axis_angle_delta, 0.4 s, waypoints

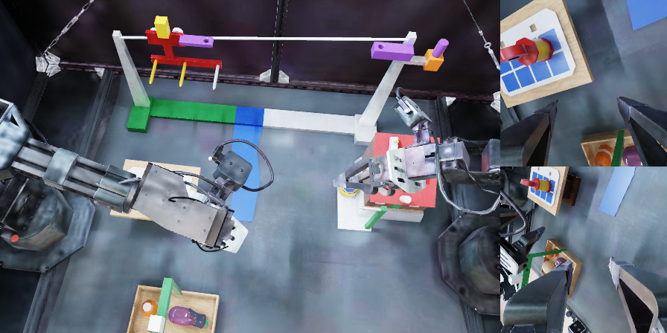R 53 -121 241, 9 76 -64, 28 -64 -71, 32. L -5 134 159, 36 25 -90, -32 -87 -37, 53. Camera -230 25 838, 44 2 -90, 9 -100 2

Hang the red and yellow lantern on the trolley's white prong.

right position: 0.0 0.0 0.0
left position: 3.7 5.6 4.8; rotation: -0.74 -0.45 0.50 30.5; gripper: 5.3
